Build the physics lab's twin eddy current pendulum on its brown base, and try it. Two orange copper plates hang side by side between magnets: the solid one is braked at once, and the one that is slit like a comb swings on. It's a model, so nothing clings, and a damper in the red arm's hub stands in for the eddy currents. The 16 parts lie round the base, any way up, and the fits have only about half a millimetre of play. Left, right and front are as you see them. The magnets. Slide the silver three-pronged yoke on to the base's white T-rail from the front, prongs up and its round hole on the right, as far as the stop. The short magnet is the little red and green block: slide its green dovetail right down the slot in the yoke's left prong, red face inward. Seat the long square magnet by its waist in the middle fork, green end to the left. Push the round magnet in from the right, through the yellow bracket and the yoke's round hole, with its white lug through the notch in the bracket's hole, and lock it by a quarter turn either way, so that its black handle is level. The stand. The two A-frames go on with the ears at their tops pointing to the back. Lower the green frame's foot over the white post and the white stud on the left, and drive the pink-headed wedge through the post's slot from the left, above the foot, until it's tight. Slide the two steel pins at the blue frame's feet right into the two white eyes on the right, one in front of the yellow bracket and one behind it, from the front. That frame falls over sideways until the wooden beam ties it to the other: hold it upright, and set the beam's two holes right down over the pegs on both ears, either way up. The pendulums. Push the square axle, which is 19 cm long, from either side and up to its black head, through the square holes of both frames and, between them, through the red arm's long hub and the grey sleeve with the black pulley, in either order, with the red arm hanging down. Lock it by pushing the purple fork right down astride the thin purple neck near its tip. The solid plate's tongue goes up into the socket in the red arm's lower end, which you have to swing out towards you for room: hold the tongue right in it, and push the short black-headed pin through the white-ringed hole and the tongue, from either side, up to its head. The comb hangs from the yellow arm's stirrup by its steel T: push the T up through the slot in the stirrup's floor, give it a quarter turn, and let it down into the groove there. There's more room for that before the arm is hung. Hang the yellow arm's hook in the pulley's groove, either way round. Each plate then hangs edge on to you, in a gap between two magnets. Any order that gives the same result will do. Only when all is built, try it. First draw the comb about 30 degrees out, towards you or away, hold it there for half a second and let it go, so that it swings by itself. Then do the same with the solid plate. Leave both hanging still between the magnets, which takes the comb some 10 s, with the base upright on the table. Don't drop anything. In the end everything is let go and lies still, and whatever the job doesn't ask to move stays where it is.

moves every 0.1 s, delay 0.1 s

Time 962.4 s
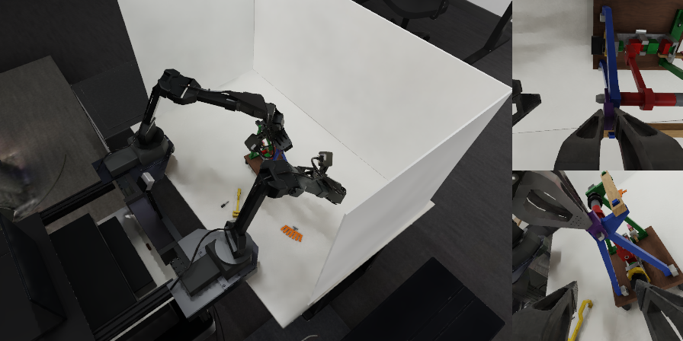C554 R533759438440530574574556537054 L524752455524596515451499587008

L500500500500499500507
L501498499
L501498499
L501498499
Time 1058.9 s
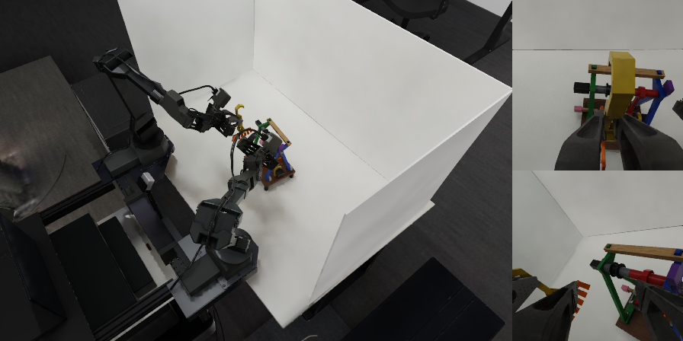C554 R508737454520527594581550469054 L488734471574550545554497416007

R523500495472502494500 L504552496502502502494
R517500496471496497500 L504552496502502503494
R505500501473486504500 L503551497503502503494
R498498505476481510500 L503551498503502503494
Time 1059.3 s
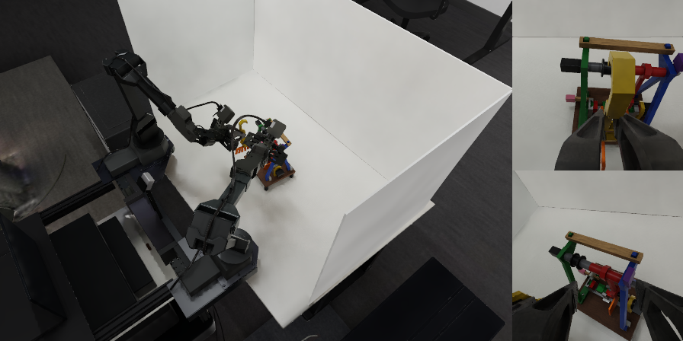C554 R515737451525555580586525456054 L490750468574550544552497415007

R495498510481477512500 L507537503502501502494
R496498512485474511500 L511525508502501502494
R500501510490477510500 L515514515
R503502509494481509500 L519508517
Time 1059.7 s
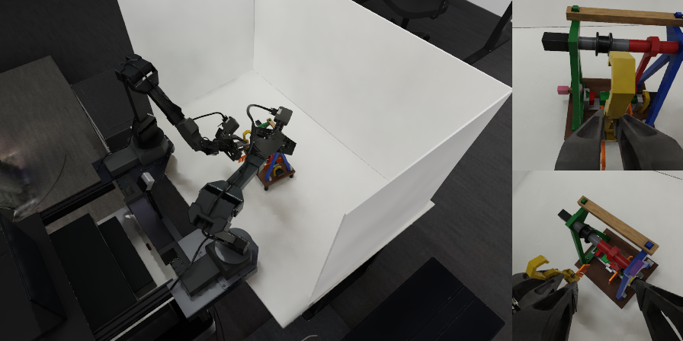C554 R514738452497574567594525476054 L494762468575551543550499414007

R503501507497489506500 L522505517
R501499505499495503500 L523504517
R501497505 L522503516
R500497505 L522503516
